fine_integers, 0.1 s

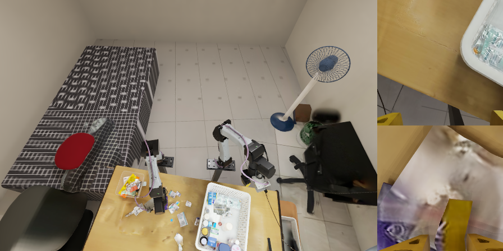R 289 -177 15, 7 -6 -100, -77 -64 -1, 24. L 198 354 265, 40 14 -91, 33 -94 0, 55. Camera 482 18 1269, -54 -3 -84, -6 100 0
28895,-17744,1499,28186,-13135,1386,2365,19823,35364,26473,-29578,-5102,-6517,5466

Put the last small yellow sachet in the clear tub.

28386,-17882,490,28074,-13088,992,1815,19822,35360,26483,-29593,-5105,-6539,5534
